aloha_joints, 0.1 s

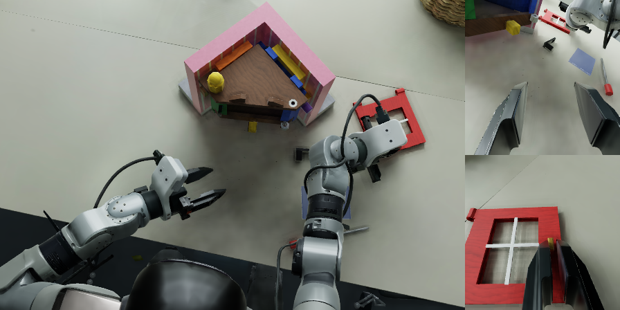R joints -49 -9 -3 51 35 2 -61, 397 -286 19, 42 -76 -49, -88 -48 -1, 6. L joints -3 54 -27 -32 -59 18 -7, 246 35 71, 57 -77 -31, -69 -64 33, 45. Camera 77 -32 936, 25 5 -97, 20 -98 0
[-0.053, 0.940, -0.477, -0.550, -1.030, 0.318, -0.115, 0.54, -0.853, -0.157, -0.058, 0.893, 0.618, 0.042, -1.070, 0.07]

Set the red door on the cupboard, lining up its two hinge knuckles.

[-0.057, 0.940, -0.478, -0.553, -1.034, 0.324, -0.113, 0.53, -0.853, -0.157, -0.058, 0.893, 0.618, 0.042, -1.070, 0.00]
